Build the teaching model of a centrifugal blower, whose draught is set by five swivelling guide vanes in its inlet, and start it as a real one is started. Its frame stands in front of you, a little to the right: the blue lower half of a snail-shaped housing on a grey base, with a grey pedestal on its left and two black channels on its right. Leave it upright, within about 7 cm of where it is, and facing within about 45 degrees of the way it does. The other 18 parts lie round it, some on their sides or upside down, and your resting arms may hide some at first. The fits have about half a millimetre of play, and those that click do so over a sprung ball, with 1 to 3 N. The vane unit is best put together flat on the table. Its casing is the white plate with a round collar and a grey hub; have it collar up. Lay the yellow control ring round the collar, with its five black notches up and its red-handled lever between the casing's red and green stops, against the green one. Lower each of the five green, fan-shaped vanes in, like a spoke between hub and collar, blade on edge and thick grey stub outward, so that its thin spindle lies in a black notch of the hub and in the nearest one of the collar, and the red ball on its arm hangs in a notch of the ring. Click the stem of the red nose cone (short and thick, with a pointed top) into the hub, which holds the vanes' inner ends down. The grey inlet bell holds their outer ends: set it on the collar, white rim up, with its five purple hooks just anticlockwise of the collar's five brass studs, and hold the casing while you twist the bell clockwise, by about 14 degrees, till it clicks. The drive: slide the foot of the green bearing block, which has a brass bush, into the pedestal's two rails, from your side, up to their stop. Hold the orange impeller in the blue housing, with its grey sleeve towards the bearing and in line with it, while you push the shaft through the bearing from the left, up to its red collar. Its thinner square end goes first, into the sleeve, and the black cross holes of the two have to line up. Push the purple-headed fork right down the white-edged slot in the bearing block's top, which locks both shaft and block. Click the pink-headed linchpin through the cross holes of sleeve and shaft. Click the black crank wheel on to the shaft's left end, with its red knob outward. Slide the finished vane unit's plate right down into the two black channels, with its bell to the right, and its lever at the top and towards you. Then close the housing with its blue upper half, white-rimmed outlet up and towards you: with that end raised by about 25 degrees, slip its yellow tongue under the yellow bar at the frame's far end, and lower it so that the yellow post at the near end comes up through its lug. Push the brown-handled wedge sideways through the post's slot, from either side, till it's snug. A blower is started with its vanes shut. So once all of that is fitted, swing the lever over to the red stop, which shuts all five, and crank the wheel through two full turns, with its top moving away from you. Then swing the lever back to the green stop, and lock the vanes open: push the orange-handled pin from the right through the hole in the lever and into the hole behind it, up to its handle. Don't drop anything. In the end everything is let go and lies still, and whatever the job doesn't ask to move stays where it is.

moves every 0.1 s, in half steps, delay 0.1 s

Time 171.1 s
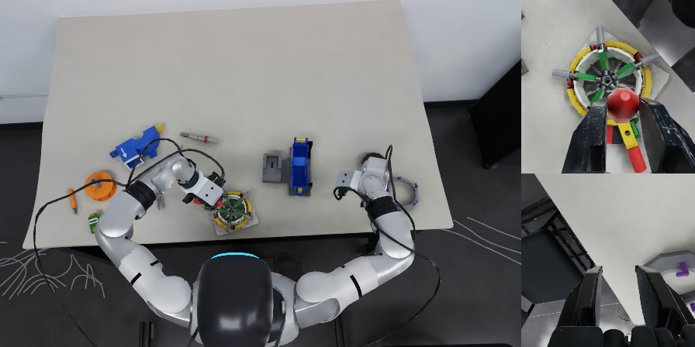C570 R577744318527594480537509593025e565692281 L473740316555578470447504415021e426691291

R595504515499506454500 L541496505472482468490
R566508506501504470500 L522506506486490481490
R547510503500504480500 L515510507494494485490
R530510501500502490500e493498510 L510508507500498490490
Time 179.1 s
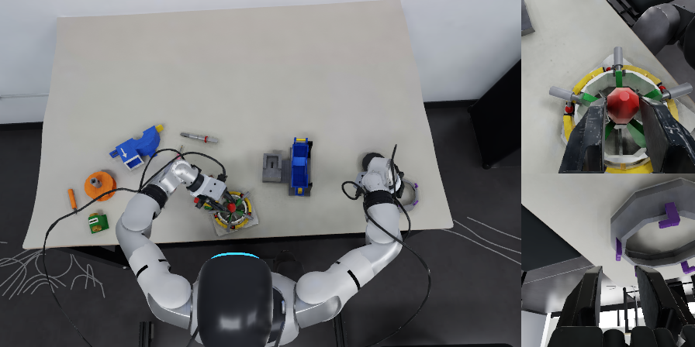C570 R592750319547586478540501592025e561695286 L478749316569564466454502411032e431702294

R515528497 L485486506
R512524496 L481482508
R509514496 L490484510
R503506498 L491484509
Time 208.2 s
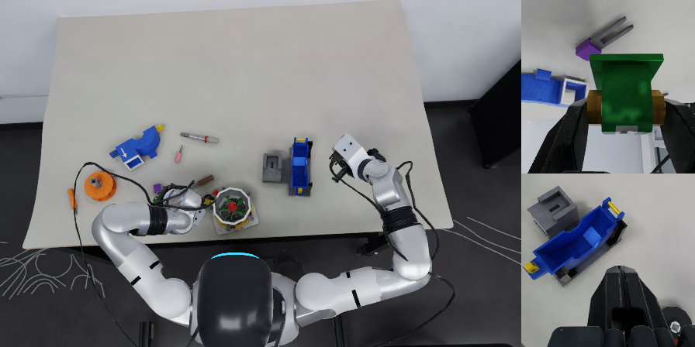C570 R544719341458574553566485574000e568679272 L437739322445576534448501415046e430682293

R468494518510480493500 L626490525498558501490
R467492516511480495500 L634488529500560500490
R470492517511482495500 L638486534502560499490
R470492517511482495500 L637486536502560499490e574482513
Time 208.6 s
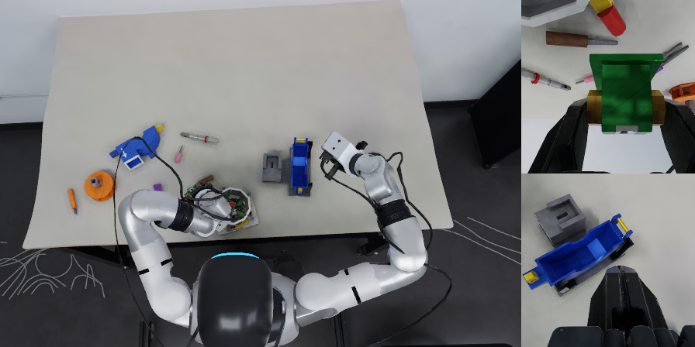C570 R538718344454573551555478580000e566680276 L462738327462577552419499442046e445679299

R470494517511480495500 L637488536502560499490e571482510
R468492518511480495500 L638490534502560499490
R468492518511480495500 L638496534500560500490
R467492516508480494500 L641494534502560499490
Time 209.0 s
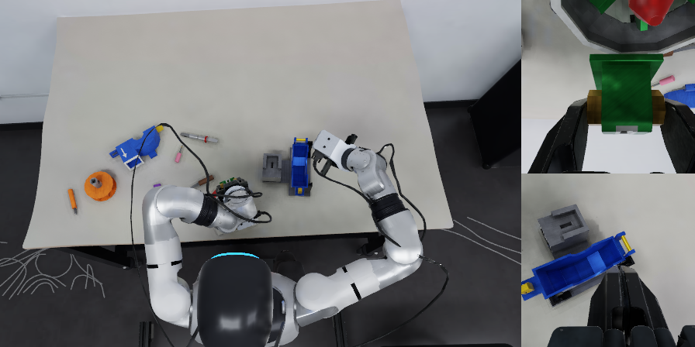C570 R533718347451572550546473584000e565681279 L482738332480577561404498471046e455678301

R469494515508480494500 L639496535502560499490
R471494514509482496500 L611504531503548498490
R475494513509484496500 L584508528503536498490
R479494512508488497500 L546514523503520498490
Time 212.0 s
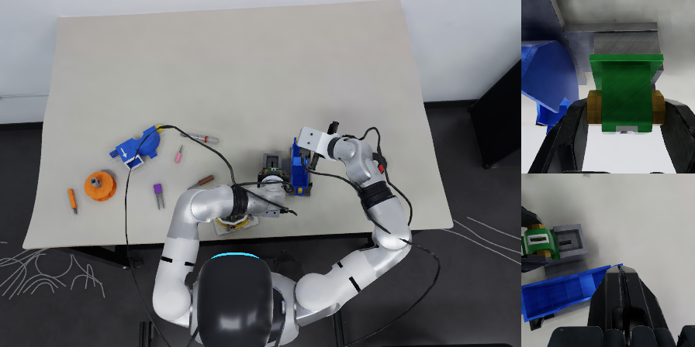C570 R525717351446571546530465589000e562682285 L507745341505577563400500508046e468686301

L494500522
L500500500500500500490
L500500500
hold
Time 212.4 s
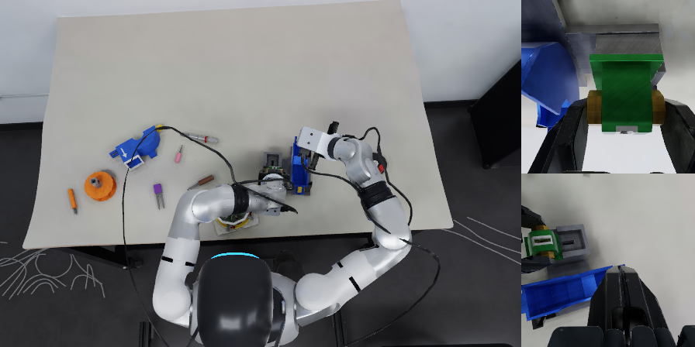C570 R525717351446571546530465589000e562682285 L507745342505577563400500508046e468686301

hold
hold
hold
L493500497
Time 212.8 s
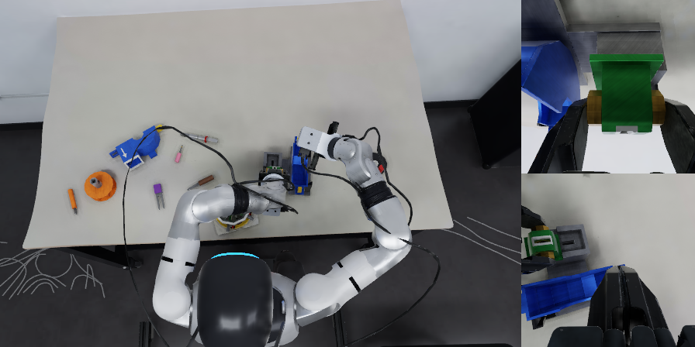C570 R525717351446571546530465589000e562682285 L507745342505577563400500508046e468686301

L489496495
L488494494
L489494491502498499490
L493496493
L495498496
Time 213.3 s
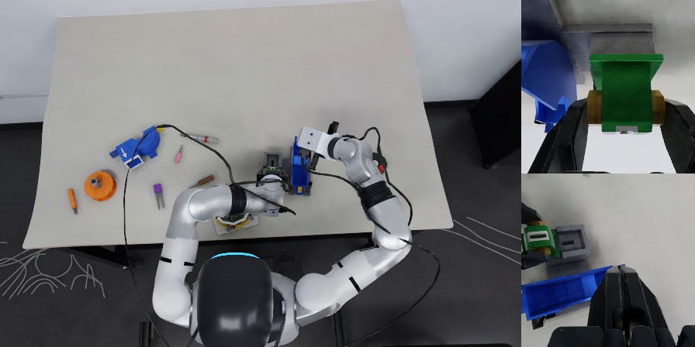C570 R525717351446571546530465589000e562682285 L506744341505577564400500507046e467685301

hold
hold
hold
L497502502
L498504504
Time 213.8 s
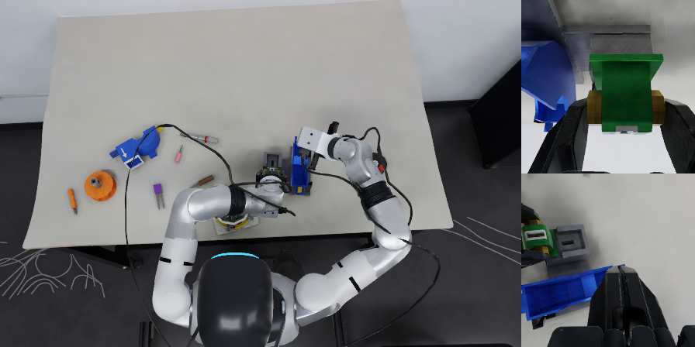C570 R525717351446571546530465589000e562682285 L505744341505577564400500507046e466685301

L498506504
L498510504
L500510507
L503508510
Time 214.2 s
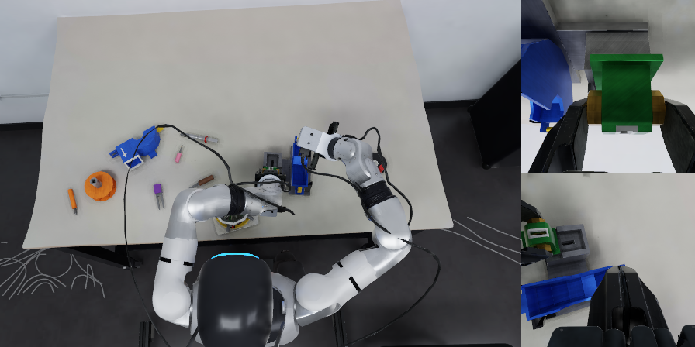C570 R525717351446571546530465589000e562682285 L505745342504576564400500507046e467685301

L502506513
L502504516
L499504513
L501502514
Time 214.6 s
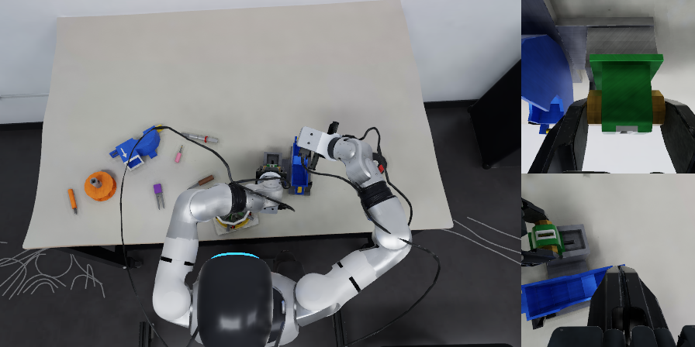C570 R525717351446571546530465589000e562682285 L506745344506577564400500508046e467686301

L499502516
L499502516
L499502516
L498502518
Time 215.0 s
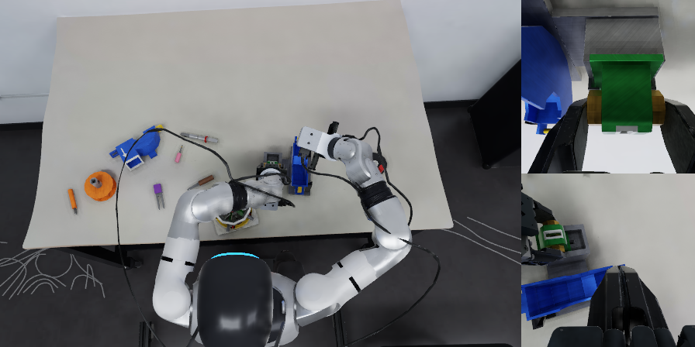C570 R525717351446571546530465589000e562682285 L506745347506576564400500508046e468687301

L499502516
L499502516
L499502516
L498502514
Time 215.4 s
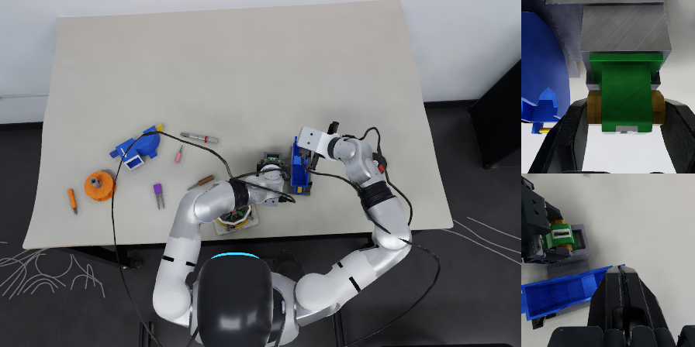C570 R525717351446571546530465589000e562682285 L506745349505576564400500508046e469688301

L496502515
L497502517
L499502516
L499502508
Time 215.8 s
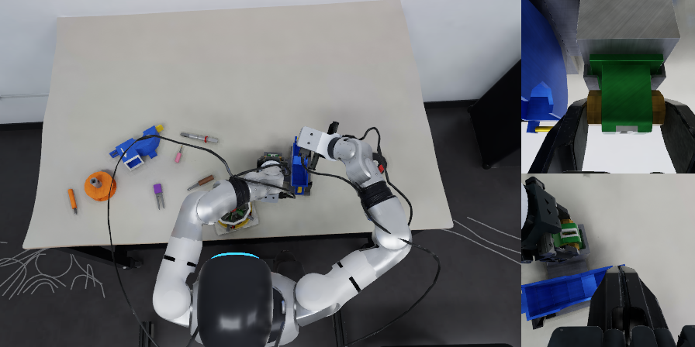C570 R525717351446571546530465589000e562682285 L506745352505577564400500508046e470689300

L496500505
L500500500500500500490
hold
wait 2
L500500500500500500514
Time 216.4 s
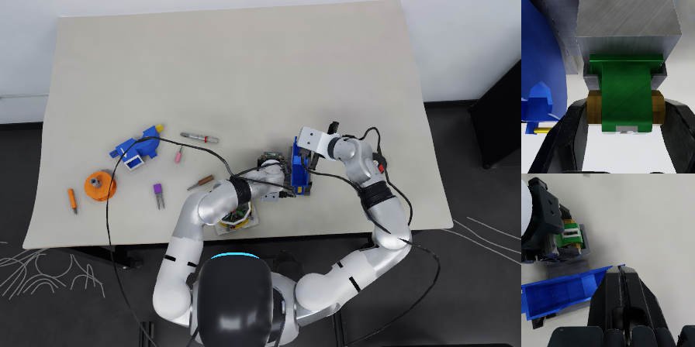C570 R525717351446571546530465589000e562682285 L506745352505577564400500508047e471689300

L500500500500500500511
L500500500500500500507
L499504498
L499504498
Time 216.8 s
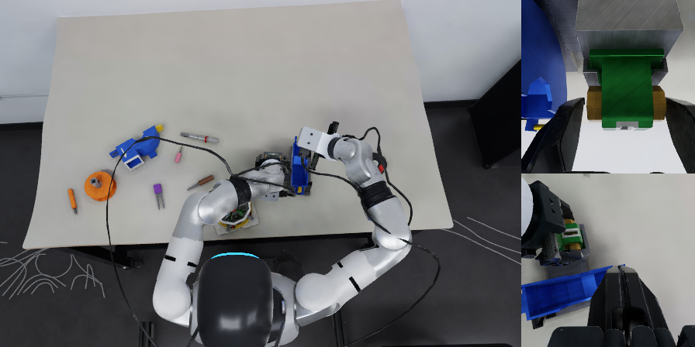C570 R525717351446571546530465589000e562682284 L506745352505576564400500508056e470688300

hold
R498500497508496497500 L500494490
R495500494515492497500 L499484481
R490502490523486494500 L501470470
R490504490526482491500 L500462466
R485502486530478491500 L497462458496492488500
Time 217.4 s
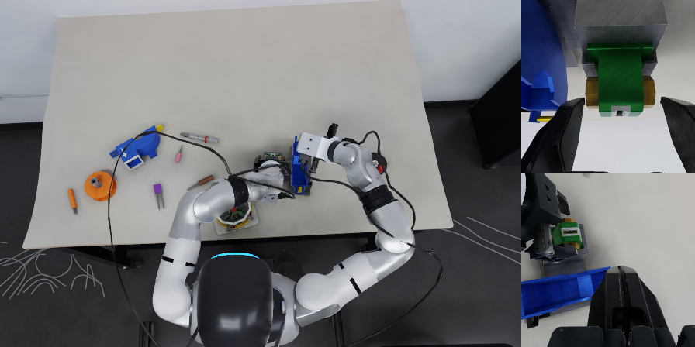C570 R525717349446567550523454586000e564682282 L505740349505576565400499508056e467684301

R485502486533476491500 L490462455494484477500
R485500483535476490500 L479466464491470460500
R484500485535476490500 L475470466488462449500
R483502483535476490500 L473478473488458442500
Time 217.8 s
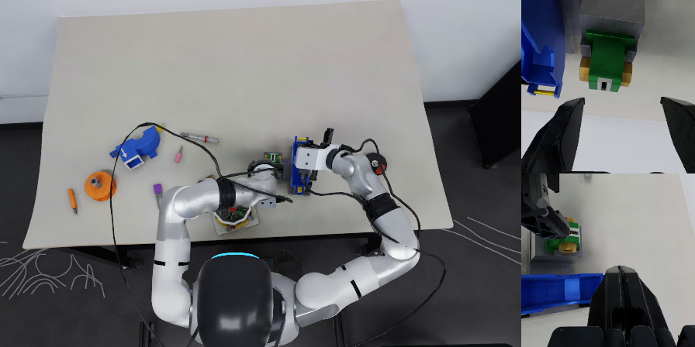C570 R523717347442560556509437577000e566683279 L500734344508577563402518491056e458680301

R484504482535476490500 L470480479488454439500
R486502481535476490500 L471484487490454438500
R484502482535476490500 L476486488490456438500
R485504483535476490500 L472484496491454440500
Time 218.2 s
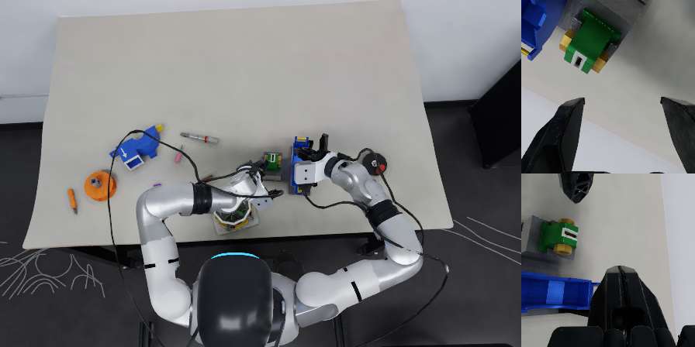C570 R520717345438551559495422562000e567684276 L492733341516578561421547460056e446683300

R487504482535476490500 L470484497491454440500
R488504479533476488500 L471484501493454439500
R488504479533476488500 L472486503494454437500
R489506481533476488500 L473486507494454437500
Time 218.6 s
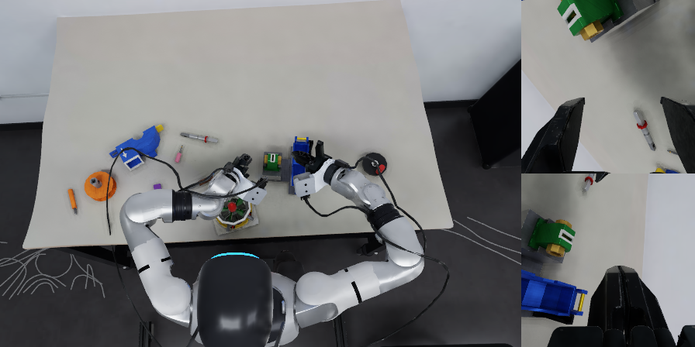C570 R519717342433543560481411542000e568685275 L484734341523576561457564437056e436691298

R486506481533476491500 L471486511494454437500
R487504482533478491500 L472488516494454437500
R487504482533478491500 L470484519497454438500
R487504482535478490500 L468488523497452438500
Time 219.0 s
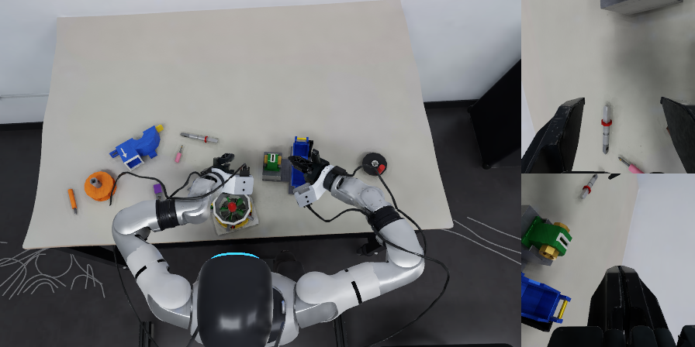C570 R516717339427535559471406520000e568686275 L477737342528571564502566425056e429702292

R486504481535476490500 L464486529499452437500e486572461
R486504481535476490500 L461492531497450438500
R486504481532476489500 L459492535498450440500
R488504479532478489500 L455492540498450440500
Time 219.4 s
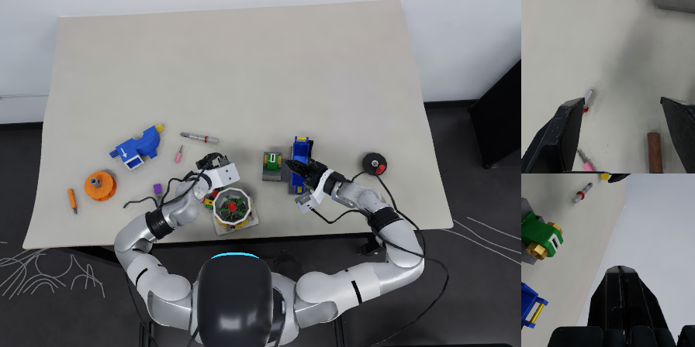C570 R514717336421528554464407496000e568687275 L470740346531565569546554429056e427715285

R487504482533478491500 L455500537497450438500
R486506481533476491500 L453504541498450440500
R487504482535478490500 L452508542498450440500
R489504481535478490500 L451516545497450441500
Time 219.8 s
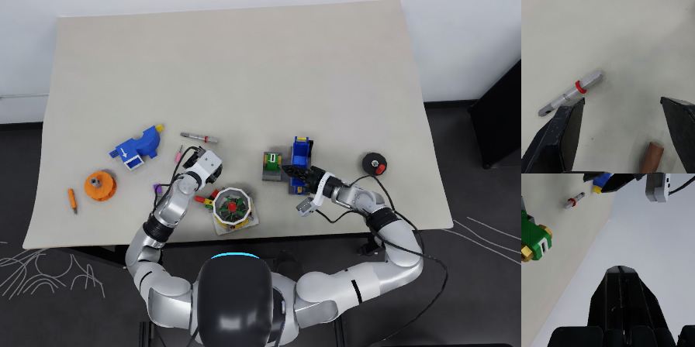C570 R512717333415523548460413472000e568688275 L463745352530558576580528447056e431724281

R489504481535478490500 L448524548495450442500
R489504481530478491500 L457528546496460451500
R488506484527480493500 L468530541499468461500
R491504487523484494500e502516499 L479526535500480476500
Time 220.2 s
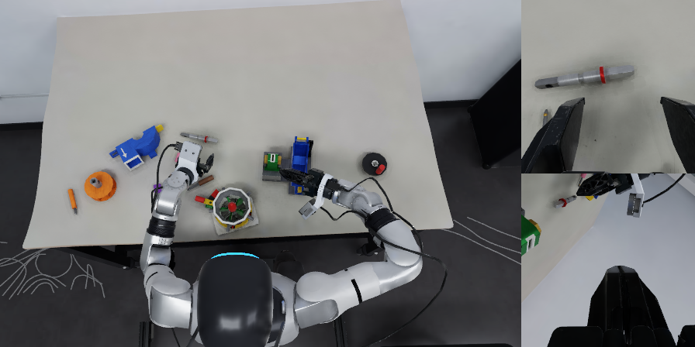C570 R510717331411520541460423451000e568689275 L456752359525554580596499470056e436728280

R493506487519488496500 L494518529503488483500
R497500492516490495500 L501508522504496492500
R495496494513492498500 L506504515505500496500
R496500495507496500500 L505494511
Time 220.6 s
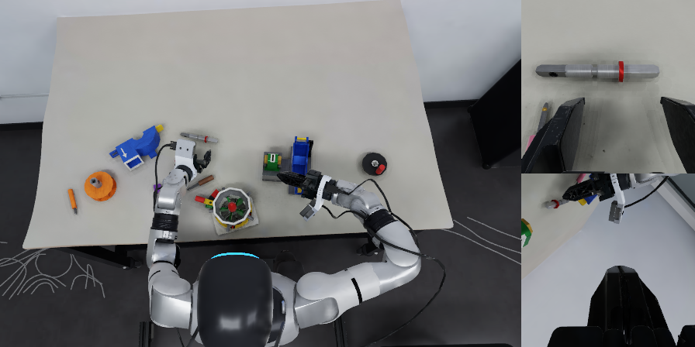C570 R509718329409519536462430440000e568691275 L454756363523553581597492477056e439728282

L509492506
L512488503506504501500
L512486503506504501500
L512486503504502499500
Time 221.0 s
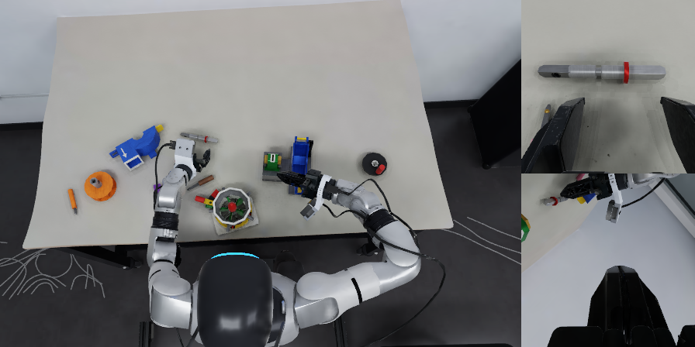C570 R509718329409518537461430439000e568691275 L454757363523553581597493477056e439728282

L512486503504502499500
L510488503
L504492502
L501496502
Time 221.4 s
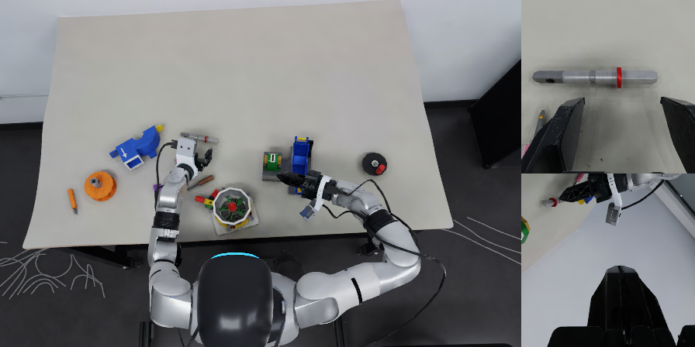C570 R509718329409518537462430439000e568691275 L456755363524552582597492476056e440728282

hold
hold
hold
hold
L502506506502500499460
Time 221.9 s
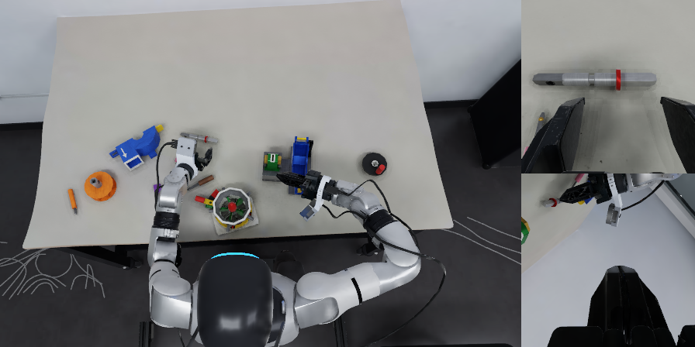C570 R509718329409518537462430439000e568691275 L456755364524552582597493476049e440728283

L503510515502500499460
L502514520500500500473
L503516518500500500493
L501514512
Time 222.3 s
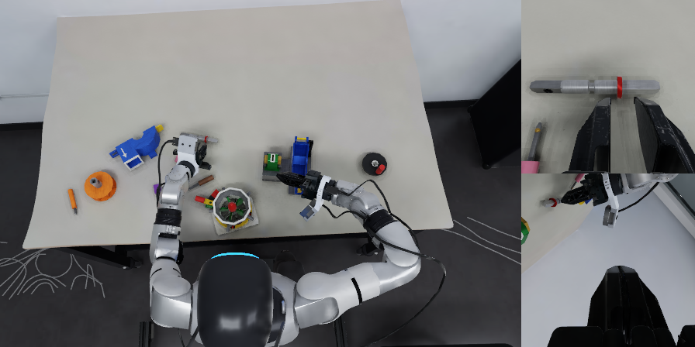C570 R509718329409518537462430439000e568691275 L456756367524551583597493476016e441727285

L501512509
L503510510
L503512510
L501510509
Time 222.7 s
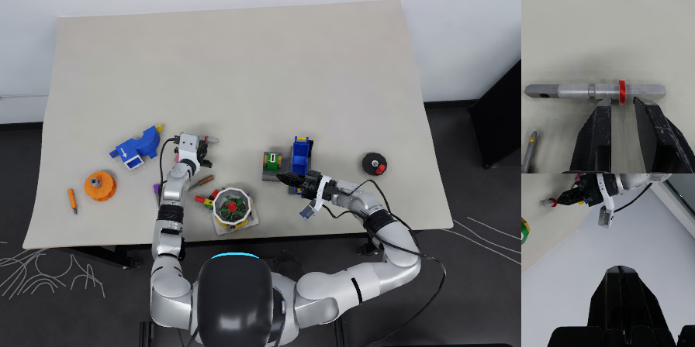C570 R509718329409518537462430439000e568691275 L457758369524551583597493476016e443726287

L503510508
L504508505
L502504503
L500502500
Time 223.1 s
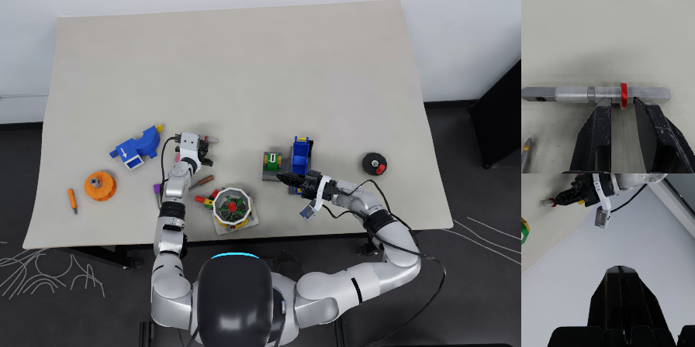C570 R509718329409518537462430439000e568691275 L457759370524551583597493477016e444725288

hold
hold
L503502500500502500484
L504502499500502500484
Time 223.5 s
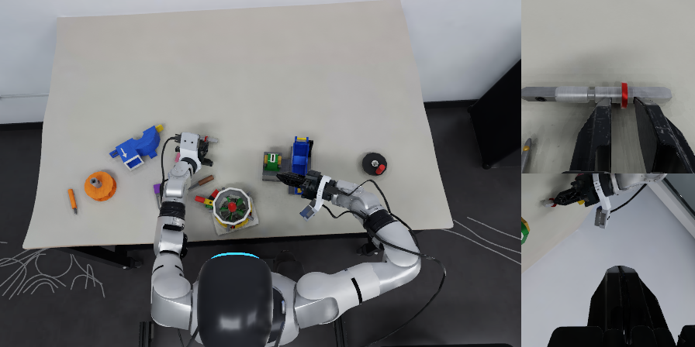C570 R509718329409518537462430439000e568691275 L457759370524551583597493476005e444725288

L502502499500500500495
hold
hold
hold
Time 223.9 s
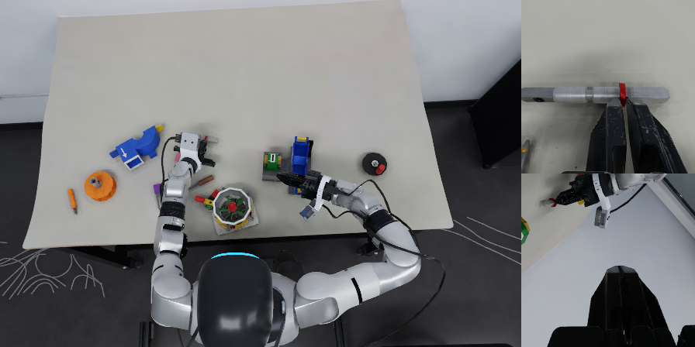C570 R509718329409518537462430439000e568691275 L457759370525550583597493476004e444725288

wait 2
L500492497
L499484496
L498478494
L496472495
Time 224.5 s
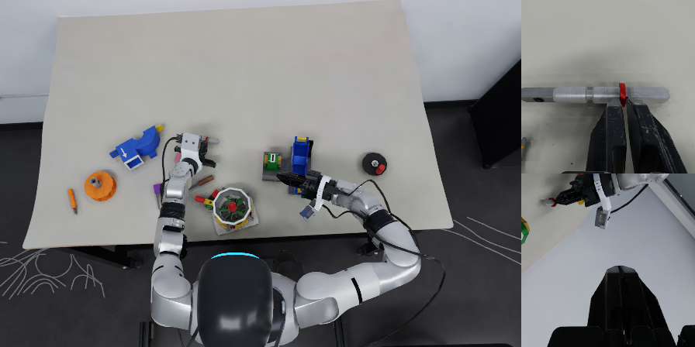C570 R509718329409518537462430439000e568691275 L458757369525551582597493475004e443725287

L496478498
L494484502
L492492503
L492494503
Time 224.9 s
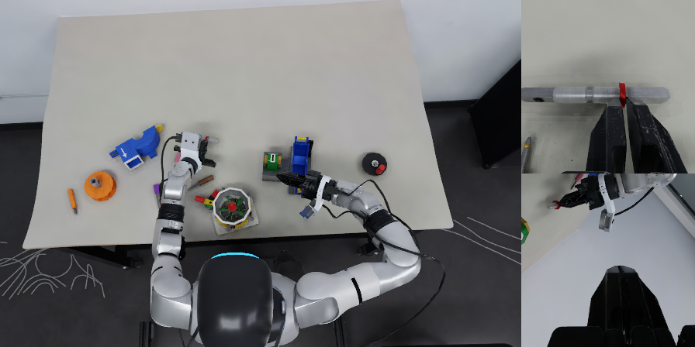C570 R509718329409518537462430439000e568691275 L458756368525551582597493475004e442726287

L494494505
L494494505
L495496504
L497496502
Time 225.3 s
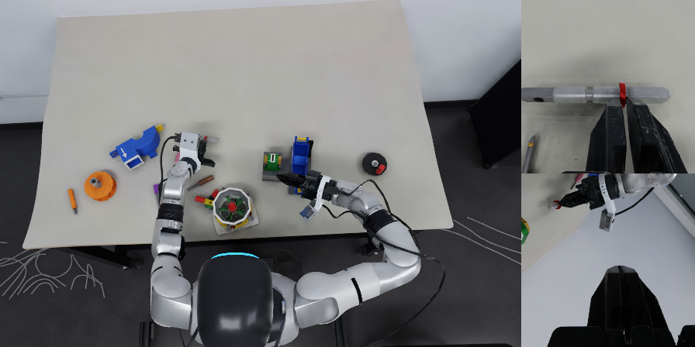C570 R509718329409518537462430439000e568691275 L457755368524551582597493476004e442726287

L500496503
hold
hold
hold
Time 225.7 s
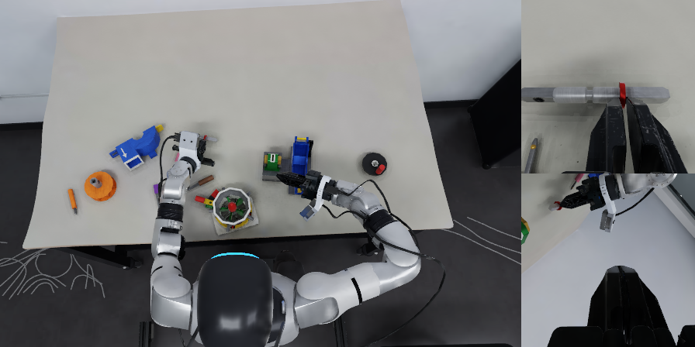C570 R509718329409518537462430439000e568691275 L457755369524551583597493476004e442726286

hold
R496502498498494497524 L511482485510514503497
R491504494497488492524 L522466472517526507497
R489506491496482488517 L539444455528542512497
R488512487498480484500 L550436446533552515497
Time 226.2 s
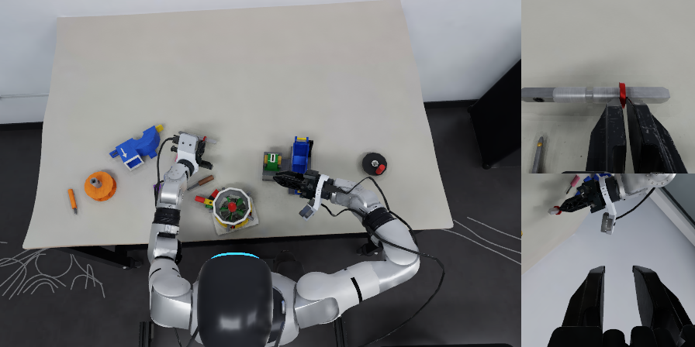C570 R507718328407521529465430437023e567691277 L459749364535543583592501461004e437727281

R485514483497476482500 L556428437540560518497
R485514483496474481500 L563430430543564518497
R485516483496474481500 L560434427546566519497
R487516485496476481500 L559438425545566517497
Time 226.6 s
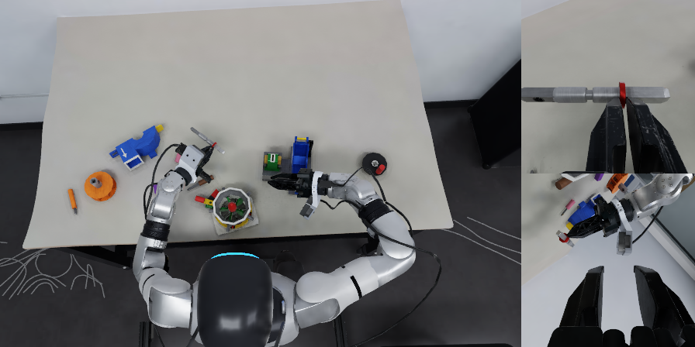C570 R504719325406529516468432434023e565690281 L467739354559530575573519435004e431727276

R486518488497478482500 L557442425545566517497
R485516489497480485500 L553448422543564518497
R484516492498486487500 L551456424544564520497
R484514495499488488500 L550462422544564520497
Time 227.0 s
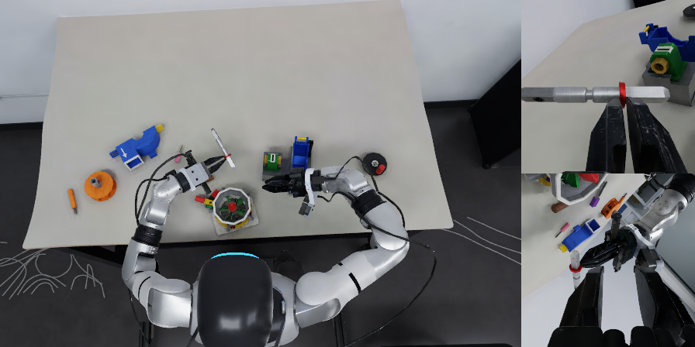C570 R500721323407536503472433431023e562690285 L477729341582520553540545420004e427725274

R483512497499492491500 L543468430540558518497
R483512500500496493500 L534478438535550514497
R488510501 L528488450528542512497
R490508503 L524492458523534511497
